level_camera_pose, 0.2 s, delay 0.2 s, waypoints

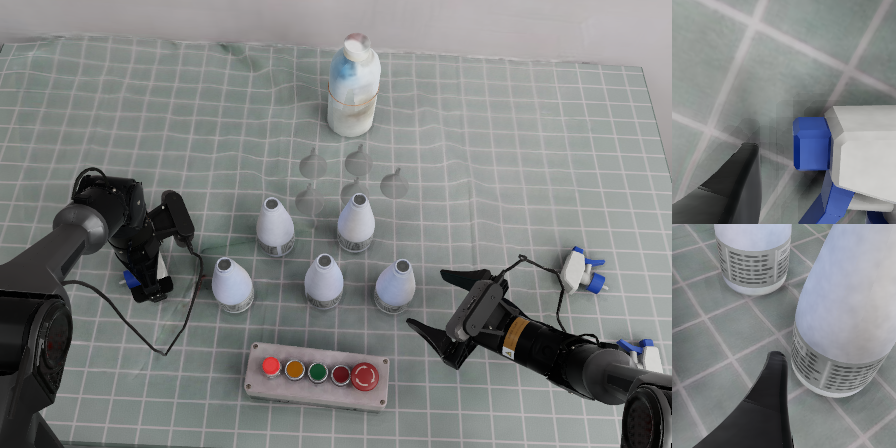R 159 789 272, -73 43 53, 59 -1 81, 82. L -259 843 340, -3 100 0, 41 1 -91, 96. Camera 861, 3 90 44, 100 -3 0
R540697318427543553559499581082 L435711335497600500541501409096

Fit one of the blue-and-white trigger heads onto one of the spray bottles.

R539698317426543552558500582082 L435711335497600500541501409063
